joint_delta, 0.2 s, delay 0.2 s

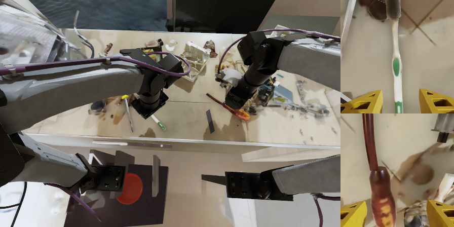R joints 13 98 66 -56 1 -40, 298 -214 59, 5 -2 -100, 80 -59 5, 56. L joints -42 98 66 -58 -10 -88, 237 101 61, 11 12 -99, 71 -70 -1, 32. Camera 28 18 540, 37 2 -93, 5 -100 0

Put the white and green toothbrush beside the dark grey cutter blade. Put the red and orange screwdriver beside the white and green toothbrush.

R478470489454486480501 L500500499502500500501
